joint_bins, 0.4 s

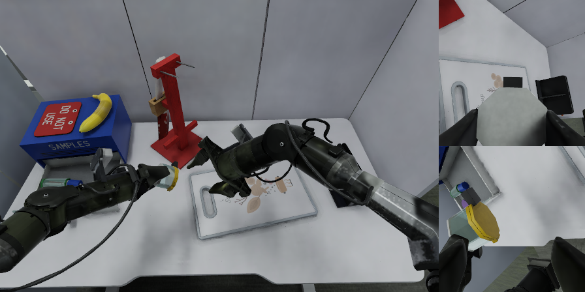R joints 40 94 -77 35 49 53, 270 35 243, 14 68 -72, -44 -61 -66, 67. L joints -6 64 -33 -81 36 37, 284 139 225, 59 -66 -46, -5 -61 79, 52. Camera -11 -10 699, 63 2 -78, 1 -100 -2

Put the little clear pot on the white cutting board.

122 138 125 161 130 154 174 128 128 128 128 128 127 116
